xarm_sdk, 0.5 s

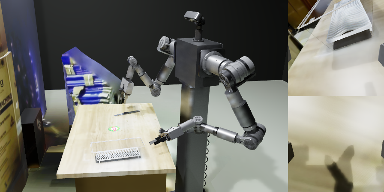R 378 -413 67, 29 1 -96, 2 -100 0, 80. L 397 267 60, 96 10 -27, -4 -89 -46, 80. Camera 942 1617 867, -32 -88 -34, -94 34 0
right.set_servo_cartesian([378.4, -413.4, 67.2, -179.8, -17.1, 1.2])
right.set_gripper_position(850)
left.set_servo_cartesian([396.8, 267.0, 60.3, -120.6, -57.9, -57.6])
left.set_gripper_position(850)

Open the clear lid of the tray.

right.set_servo_cartesian([378.4, -413.4, 67.2, -179.9, -17.2, 1.2])
left.set_servo_cartesian([393.7, 256.8, 61.8, -121.4, -60.5, -58.4])
